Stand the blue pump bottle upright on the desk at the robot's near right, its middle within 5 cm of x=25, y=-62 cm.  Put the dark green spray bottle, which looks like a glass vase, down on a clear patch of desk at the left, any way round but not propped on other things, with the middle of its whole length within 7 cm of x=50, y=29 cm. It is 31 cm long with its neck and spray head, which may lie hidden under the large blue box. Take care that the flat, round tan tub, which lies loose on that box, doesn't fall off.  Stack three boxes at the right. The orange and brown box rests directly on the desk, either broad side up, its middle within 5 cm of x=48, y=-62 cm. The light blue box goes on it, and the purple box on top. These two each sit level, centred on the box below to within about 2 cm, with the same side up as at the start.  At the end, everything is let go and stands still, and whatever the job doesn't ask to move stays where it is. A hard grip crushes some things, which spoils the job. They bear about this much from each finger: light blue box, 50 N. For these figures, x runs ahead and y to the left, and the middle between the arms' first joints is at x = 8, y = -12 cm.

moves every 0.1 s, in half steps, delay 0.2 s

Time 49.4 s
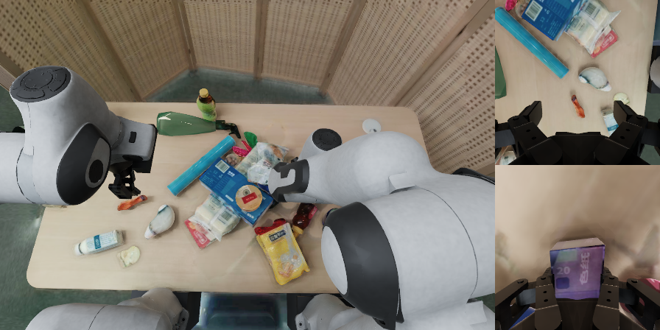C568 R547727322500600500553500415043e547572255 L436654304500600500496500400085e430571185

R500462500500506500490
R509448500500518500490
R521450497500530500490
R541454496499534498490
R551452497499534498490
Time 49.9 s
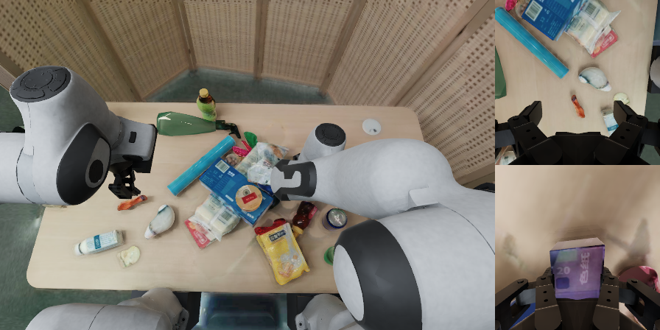C568 R548719321500600500541500409043e550569249 L436654304500600500496500400085e430571185

R569444497500534500490
R582444496502536499490
R583454494499532498490
R570464494499526498490
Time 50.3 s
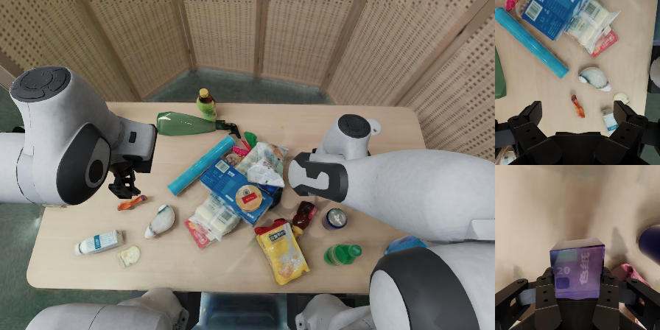C568 R562709321500600500515500401043e557565240 L436654304500600500496500400085e430571185

R549474498500520500490
R555476500502522499490
R563474498500528500490
R554478498499522498490
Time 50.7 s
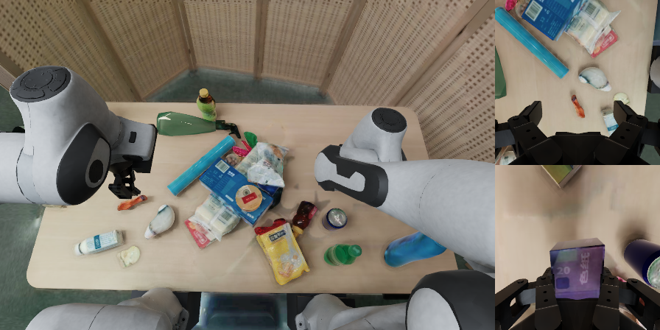C568 R574703320500600500496500400043e562564233 L436654304500600500496500400085e430571185

R551480497499522498490
R556482499499528498490
R554484498500522500490
R557484496500522500490
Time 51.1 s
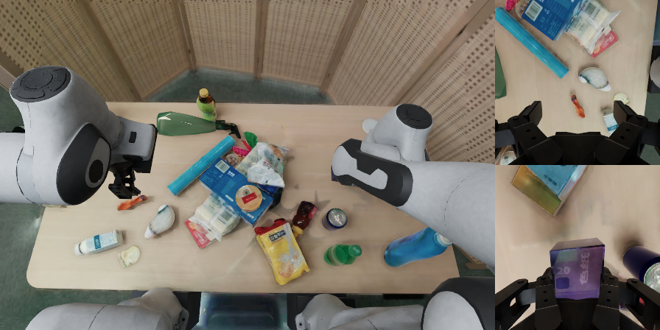C568 R585699320500600500476500403043e564563231 L436654304500600500496500400085e430571185

R555488497500528500490
R551490497500520500490
R555492500500520500490
R555496500500528500490
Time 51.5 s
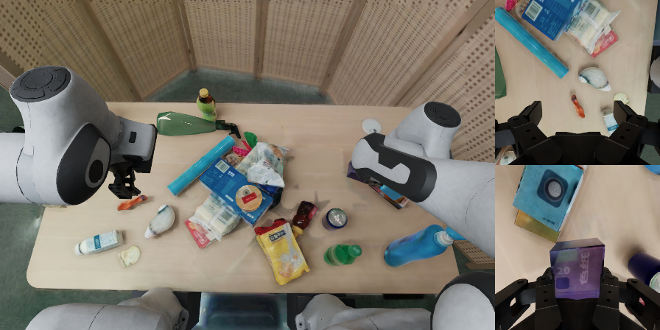C568 R598697319500600500460500408043e566564231 L436654304500600500496500400085e430571185

R552498499499522498490
R554498498500516500490
R553500501500518500490
R570502499500520500490
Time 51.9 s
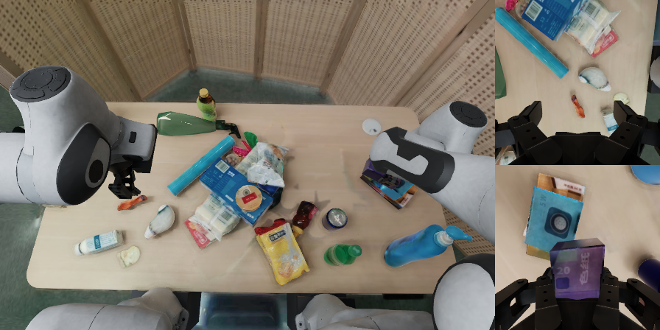C568 R606696319500600500446500416043e567564234 L436654304500600500496500400085e430571185

R549502498500512500490
R528502501500512500490
R528504501500516500490
R536506499500516500490
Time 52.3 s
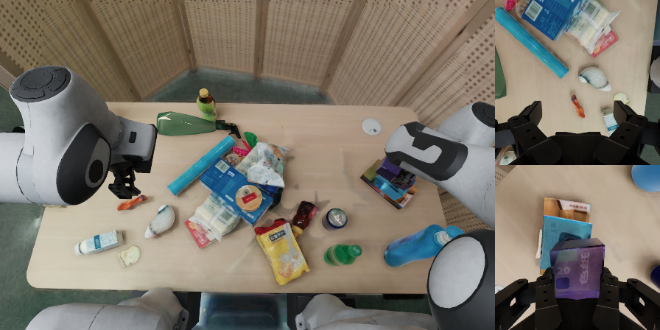C568 R616697318500600499436500423043e567565238 L436654304500600500496500400085e430571185

R530504500500512500490
R519502501500508500490
R513500502502506499490
R513504500500506500490
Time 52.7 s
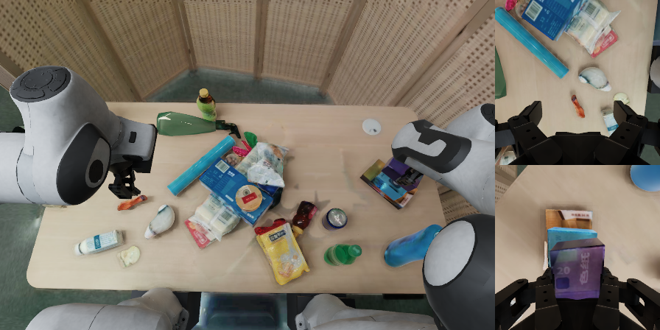C568 R622698318500600499429499429043e568566240 L436654304500600500496500400085e430571185

R511508499500506500490
R513510500499506498490
R514510501501506497490
R510504501
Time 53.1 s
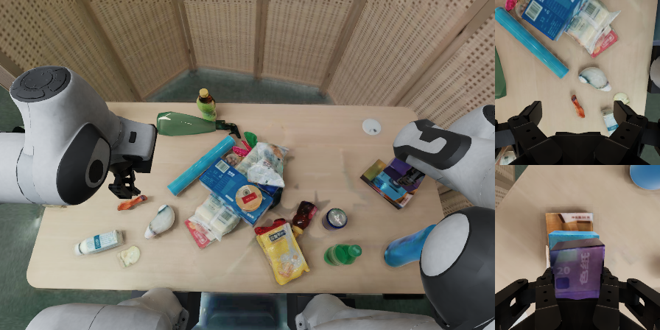C568 R623700318500600499426499432043e568567242 L436654304500600500496500400085e430571185

R507500501
R505498502
R504498500
R504498500
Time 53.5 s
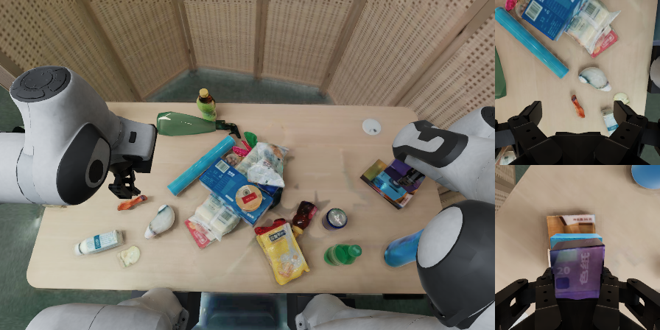C568 R624701318501600499425500434043e568567244 L436654304500600500496500400085e430571185

R504498500
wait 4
R500510500
R500516500
R500522500
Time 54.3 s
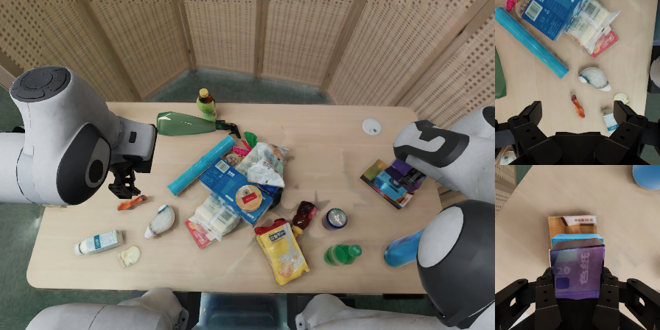C568 R625701318501600499425500434043e568567244 L436654304500600500496500400085e430571185

R498514501
R498512501
R500512500
R500518500
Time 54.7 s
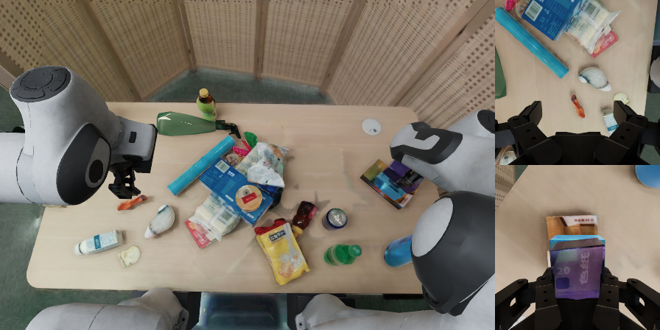C568 R625704318501600499425500434043e568568247 L436654304500600500496500400085e430571185

R499516503
R499508503
hold
hold
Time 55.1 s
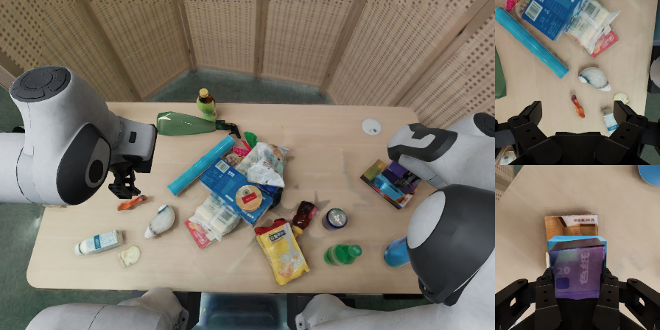C568 R625706318501600499425500434043e568569249 L436654304500600500496500400085e430571185

hold
hold
R500500500500500500529
R500500500500500500529
R500500500500500500529
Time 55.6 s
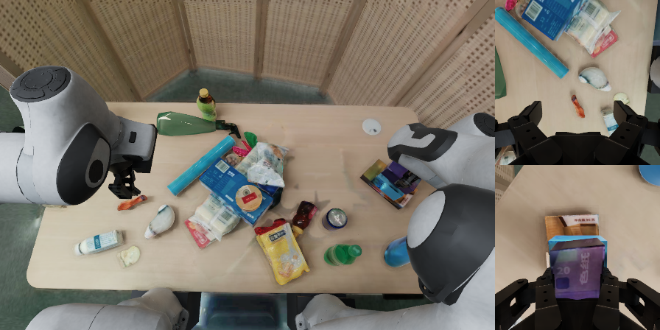C568 R625706318501600499425500434043e568569249 L436654304500600500496500400085e430571185

R500500500500500500521
R500498500500500500512
hold
R499476498
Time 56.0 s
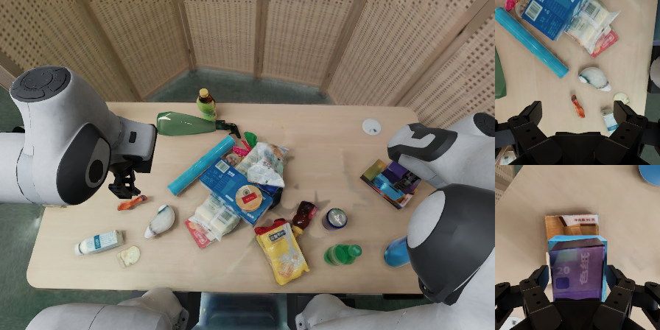C568 R625706318501600499425500434072e568569248 L436654304500600500496500400085e430571185

R499454498
R499418498
R500404496
R500418496
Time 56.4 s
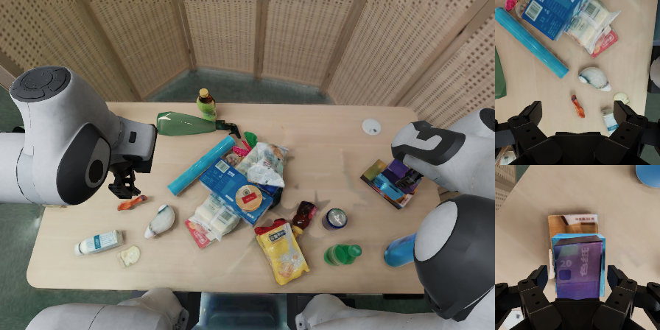C568 R625698318500600500425500434072e568567242 L436654304500600500496500400085e430571185

R498440496
R499476498
R499494498
hold
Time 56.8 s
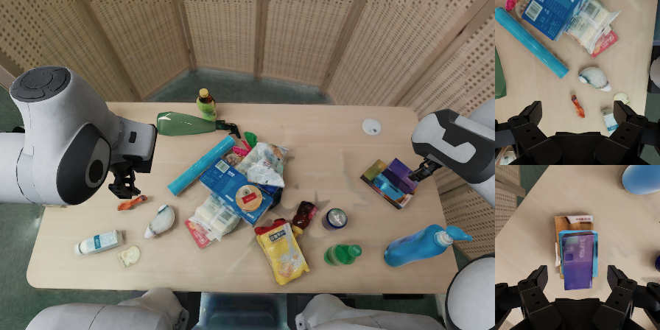C568 R625684318500600500425500434072e569564231 L436654304500600500496500400085e430571185

hold
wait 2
L503514521501500497500
L506528540499498494500
L507540560500498491500
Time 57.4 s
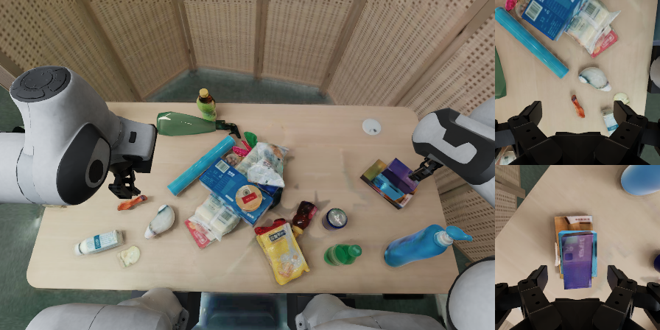C568 R625684318501600499425500434072e569564230 L436654305500600500496500400085e430569188

L509540563500498491500
L510536561501498493500
L506522536
L505522538502500495500
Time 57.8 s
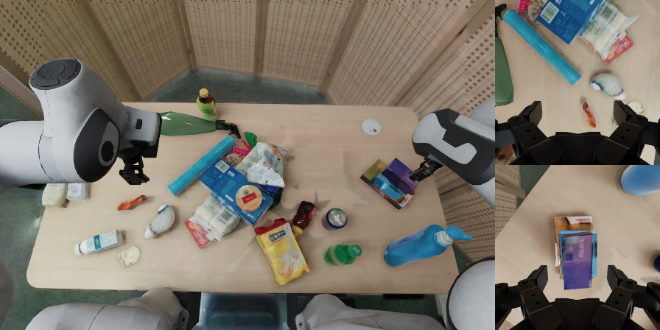C568 R625685318501600499425500434072e569564230 L437663317506600500498500400085e430565201

L508526548501498490500
L509542563499498489500
L507532546
L507522542502498495500
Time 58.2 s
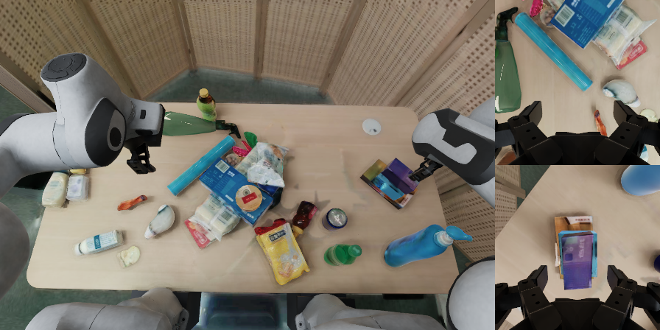C568 R625685318501600499425500434072e569564230 L438669327511599500499500400085e430563213

L507524546502498492500
L506544561500498491500
L507534546
L508522544502500495500
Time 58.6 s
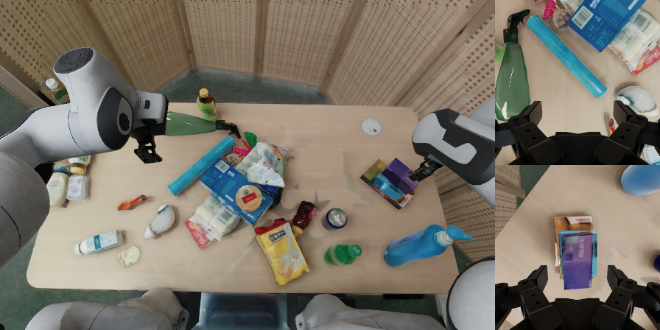C568 R625685318501600499425500434072e569564230 L440676336515599500501500400085e431562226

L507522546502498492500
L507542562500498491500
L507534546
L509522543501498493500
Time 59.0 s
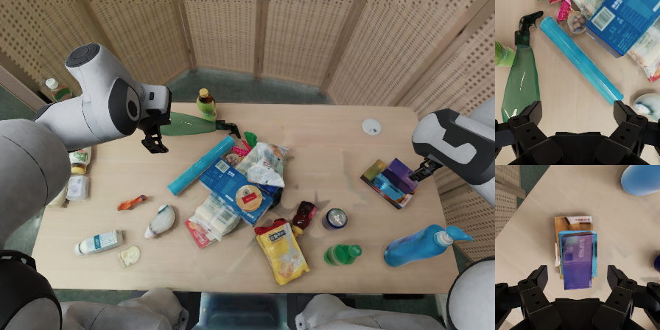C568 R625685318501600499425500434072e569564230 L441683346520598500502500400085e432564239

L507522546502498492500
L504542562500498491500
L505534547
L508524544502500495500
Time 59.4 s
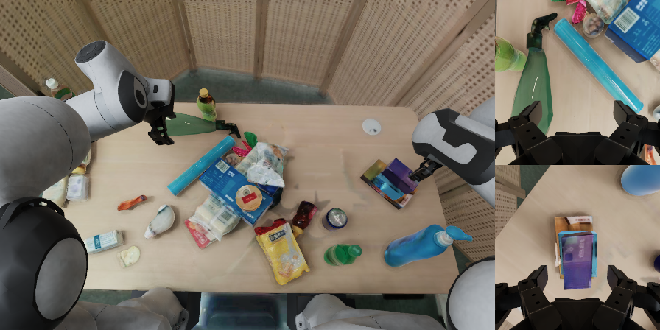C568 R625685318501600499425500434072e569564230 L442689356525597501503500400085e433567251

L507524546502500495500
L506542561501498493500
L504534546
L508526539501500493500
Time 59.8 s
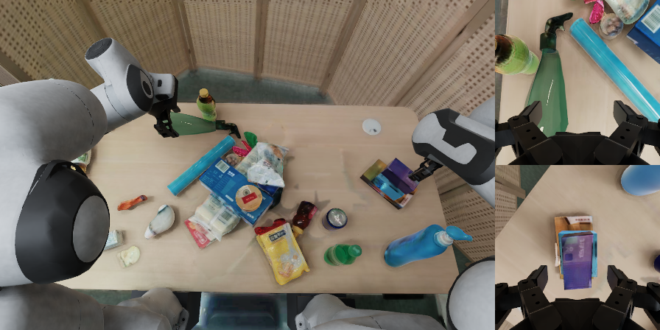C568 R625685318501600499425500434072e569564230 L444696366528596501504500400085e434573262

L507522537501498493500
L505536543499498494500
L504532537
L504514525500500496500
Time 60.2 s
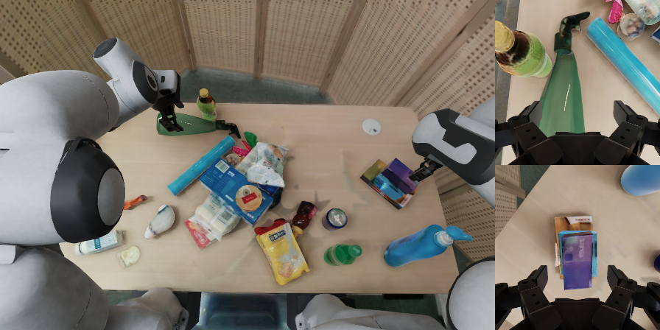C568 R625685318501600499425500434072e569564230 L445702374532595501506499400085e434579271

L502510517
L501516511
L503518510501500497500
L503514510
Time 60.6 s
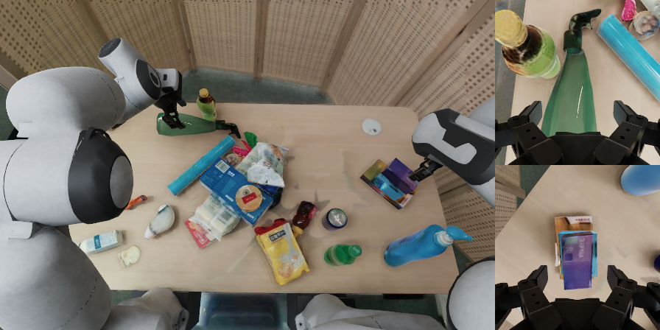C568 R625685318501600499425500434072e569564230 L445706377533594501506499400085e434583276

L499512510
L501512511501500497500
L504512512
L501508506
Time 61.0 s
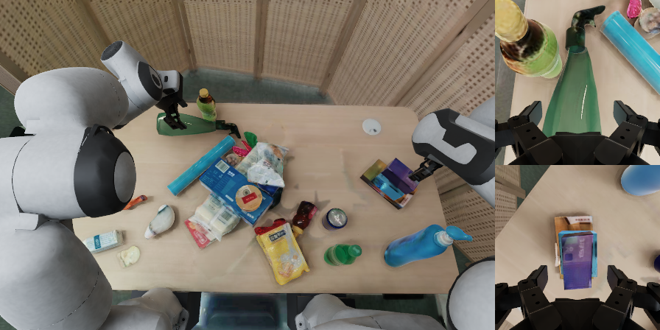C568 R625685318501600499425500434072e569564230 L446708379535594501506499400085e434585279

L497502504
hold
hold
hold
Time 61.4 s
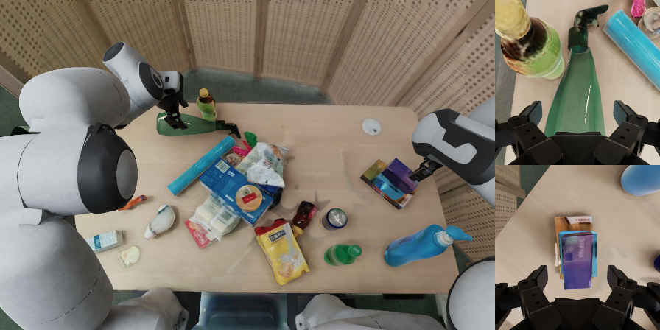C568 R625685318501600499425500434072e569564230 L446709380535594501506499400085e434587280

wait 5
L509518500500498500500
L516536500
L521550500
L517548502
L514536504
L511530503
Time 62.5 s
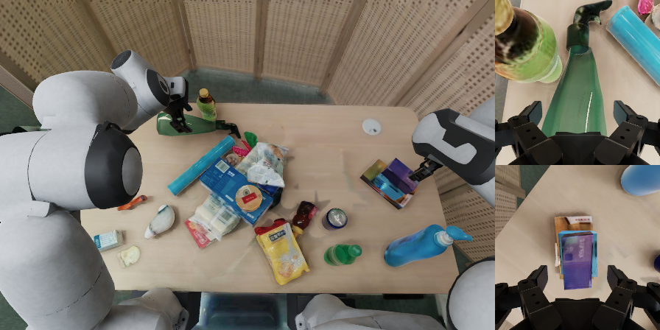C568 R625685318501600499425500434072e569564230 L449718379535594502507499400085e434589283

L510526501
L505516502
L504512503
L504512503
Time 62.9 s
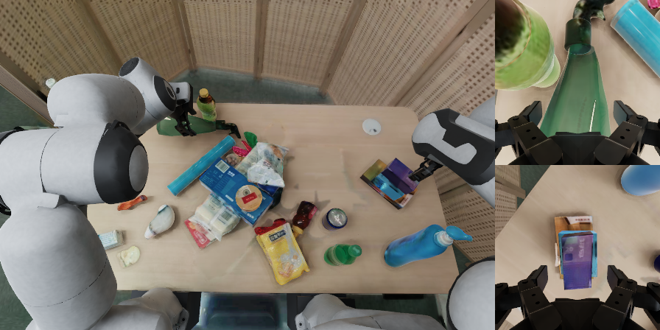C568 R625685318501600499425500434072e569564230 L451723380535593502507499400085e435592285

L505516502
L506518503
L506514503
L505512502
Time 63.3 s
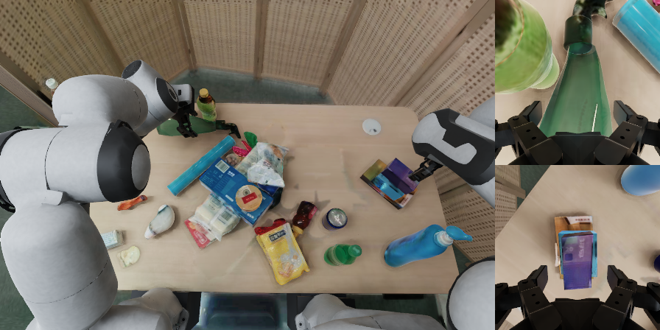C568 R625685318501600499425500434072e569564230 L452726380535593502507499400085e435594286

L503508501500498500460
L501504502500498500460
L500500500500500500460
L500500500500500500460
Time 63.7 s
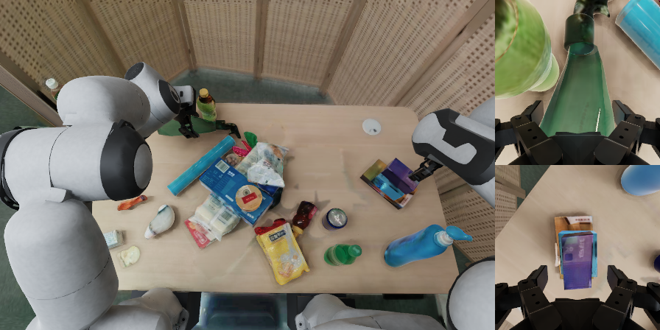C568 R625685318501600499425500434072e569564230 L453727380536593502507499400071e435594287

L499502498500500500460
L499500498500500500460
L499500498500500500460
hold
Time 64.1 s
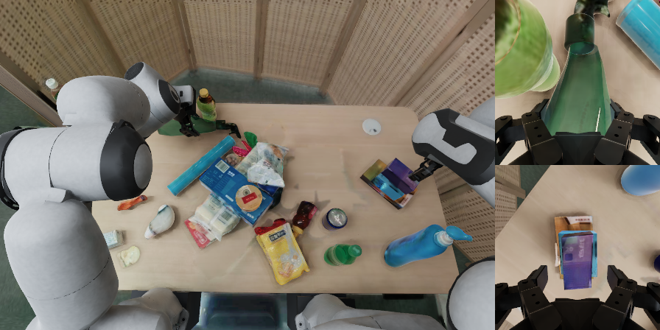C568 R625685318501600499425500434072e569564230 L453727380536593502507499400064e435594287

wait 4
L499488494500496500490
L497476486500490500490
L496460480500490500490
L496452480500490500490
L492444477498490501490
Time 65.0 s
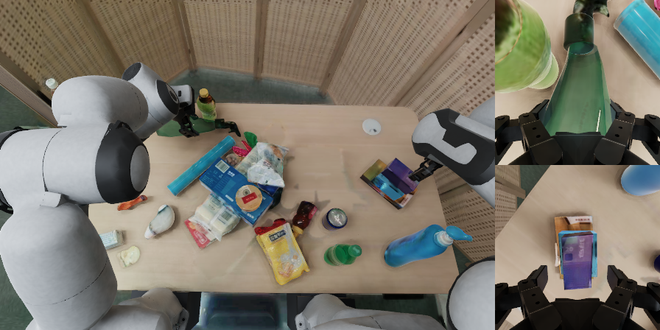C568 R625685318501600499425500434072e569564230 L452722378536593504512500401063e435590283

L487440473498490501490
L468460463498488501490
L451482456499488503490
L454500461501490502490
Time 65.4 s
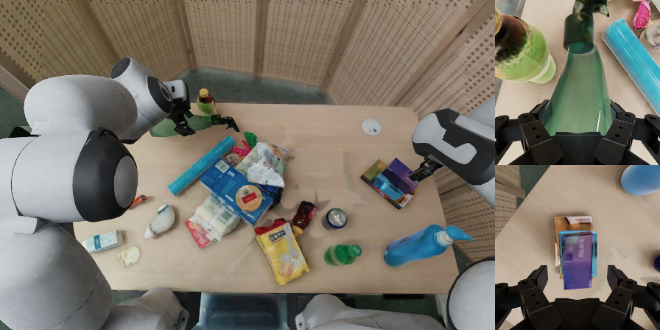C568 R625685318501600499425500434072e569564230 L449711373536593507520499402063e434582276

L459498466502490499490
L458498464500490500490
L444502455500490500490
L444502455500488500490
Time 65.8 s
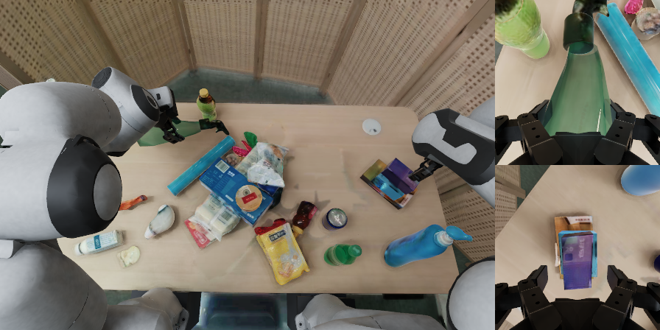C568 R625685318501600499425500434072e569564230 L438711364534593510528499404063e432577270

L448500458500488500490
L448502458500490500490
L446502459502490499490
L445502457500488500490
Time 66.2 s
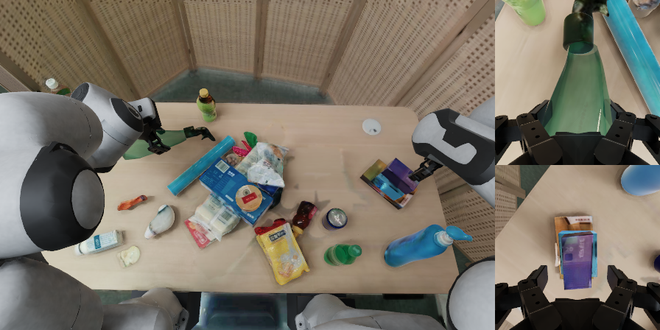C568 R625685318501600499425500434072e569564230 L426712355533594512537499407063e429574265

L447500456500488500490
L449500460500490500490
L446502459500490500490
L446504459500490500490
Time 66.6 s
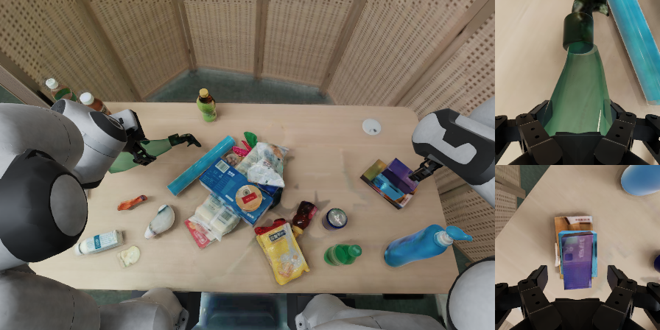C568 R625685318501600499425500434072e569564230 L414712346532593515545499411063e426572260

L452508462502490499490
L460514469502490499490
L469516476500492500490
L475514484501494502490
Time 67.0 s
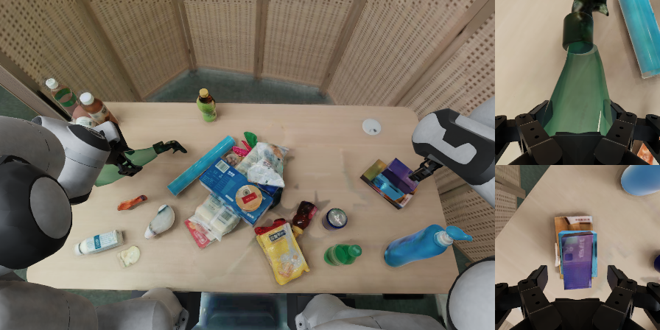C568 R625685318501600499425500434072e569564230 L403714337531593518552499415062e423571258

L481508490
L489514492
L494516497
L496518500500498500490
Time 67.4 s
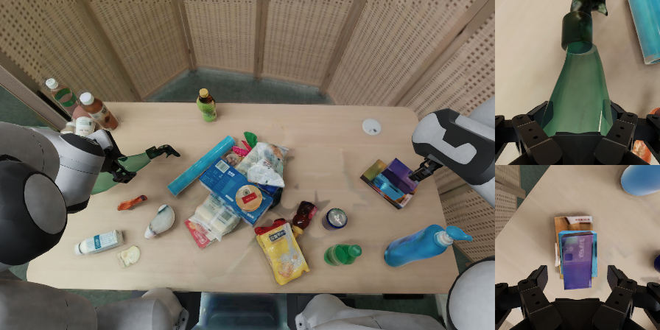C568 R625685318501600499425500434072e569564230 L399716334530593519554500416062e422571258

L494514501
L494512501
L496514500
L496514502
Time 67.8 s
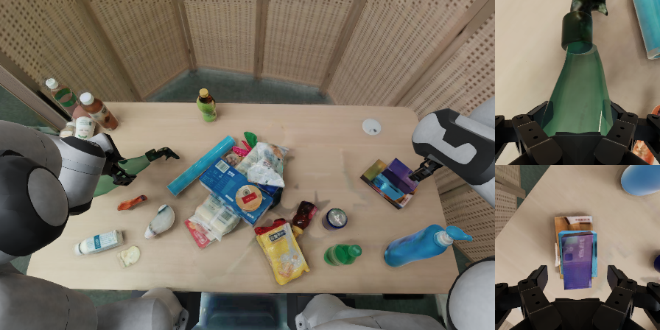C568 R625685318501600499425500434072e569564230 L398719333530593519555500416062e421572260

L499508503
L498502505
L498498505
L500500504
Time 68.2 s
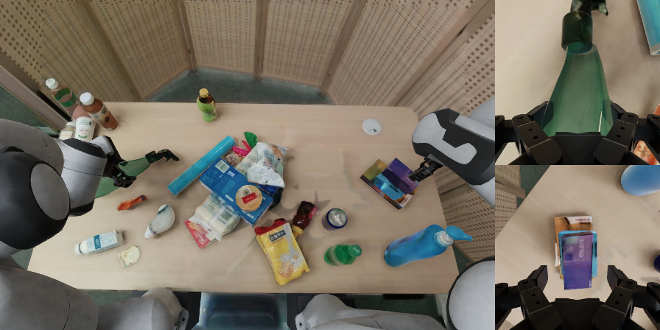C568 R625685318501600499425500434072e569564230 L398721333530593520555500416062e421573261

hold
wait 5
L500508500
L500516500
L500520500
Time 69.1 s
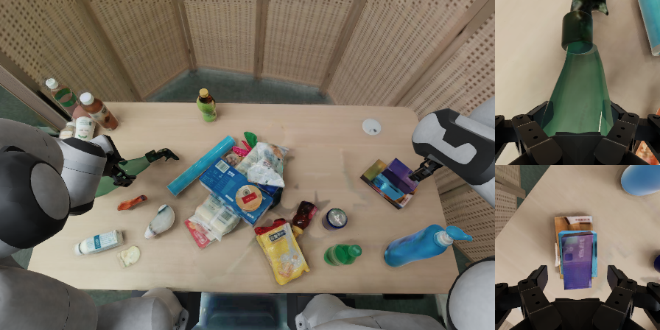C568 R625685318501600499425500434072e569564230 L398721333530593520555500416062e420574262

L498512501
L498508501
L498510501
L500516500
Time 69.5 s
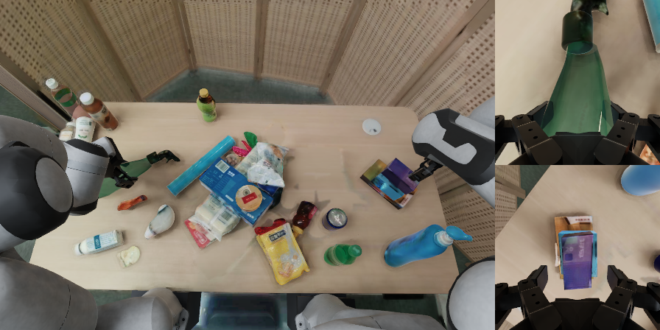C568 R625685318501600499425500434072e569564230 L398724333530593519555500416062e420575265

L501516502
L499508503
hold
hold
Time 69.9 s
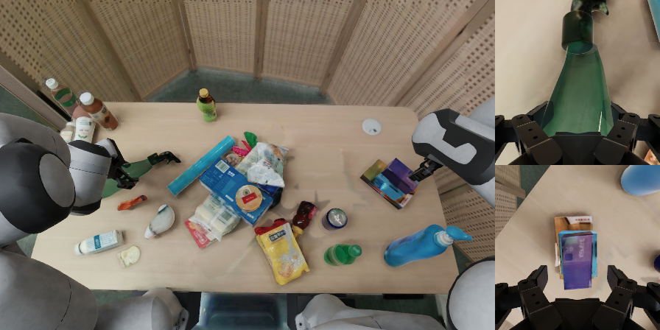C568 R625685318501600499425500434072e569564230 L398727333530593519555499416061e419576266

hold
hold
L499498498500500500524
L499498498500500500524
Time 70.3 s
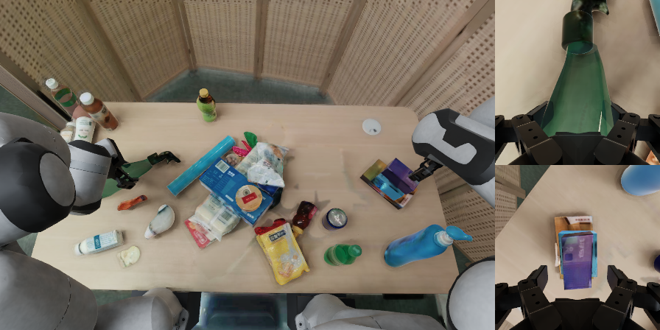C568 R625685318501600499425500434072e569564230 L398727334530593519555500416061e419576266

L499498498500500500524
L499498498500500500516
L499498498498500501507
hold
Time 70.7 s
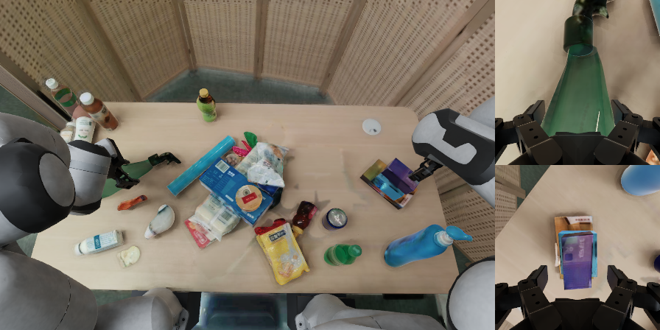C568 R625685318501600499425500434072e569564230 L398727333530593520555500416085e419576266

L500482500
L503464501
L502436499
L501422497
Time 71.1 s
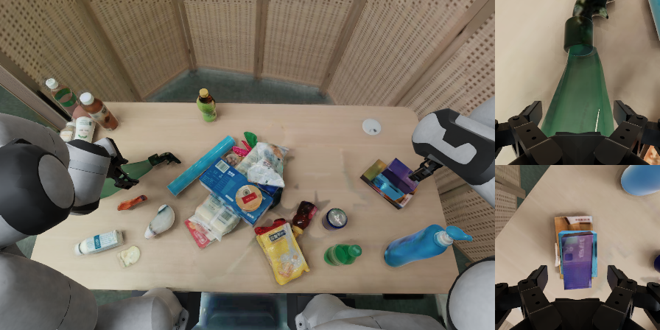C568 R625685318501600499425500434072e569564230 L398724334530594519555500416084e420574262

L500418496
L503422496
L501440497
L501454497
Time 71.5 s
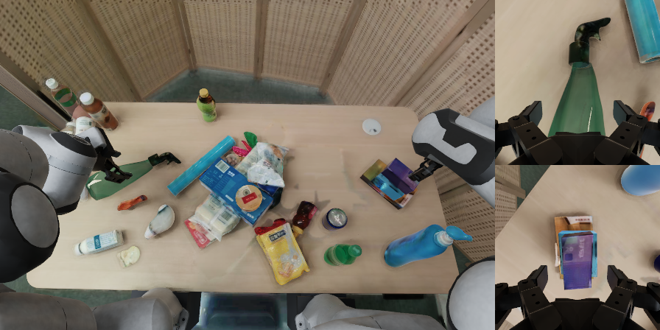C568 R625685318501600499425500434072e569564230 L398707334530593520555500416084e423568251

L501480497
L501496497
L500504500
hold
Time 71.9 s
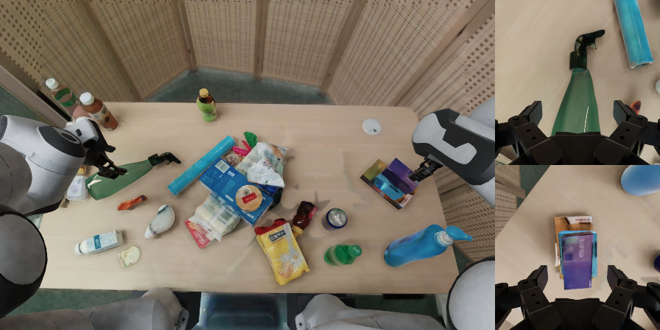C568 R625685318501600499425500434072e569564230 L398701333530593519555500416084e424566244

hold
hold
hold
hold
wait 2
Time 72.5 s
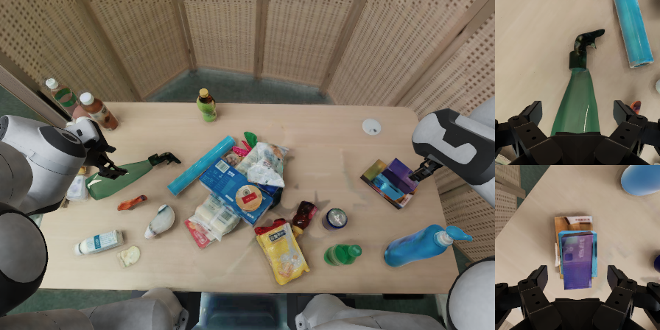C568 R625685318501600499425500434072e569564230 L398701334530594519555500416084e424566245

hold
hold
hold
hold
